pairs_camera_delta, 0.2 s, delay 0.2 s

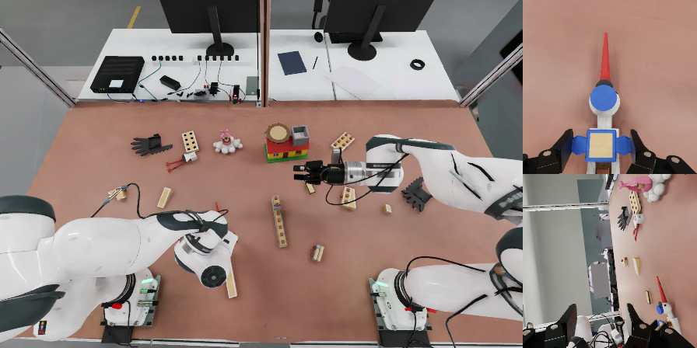R 132 -4 861, -98 -3 20, 16 53 83, 57. L -174 267 975, -12 -6 99, 97 -23 10, 63. Camera 1046, -1 -44 -90

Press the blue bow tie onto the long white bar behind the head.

R: position x=+0 y=+0 z=+0 grip=+1 | L: position x=+2 y=+1 z=+2 rotation rx=+0.1 ry=+0.0 rz=+0.1 grip=-40
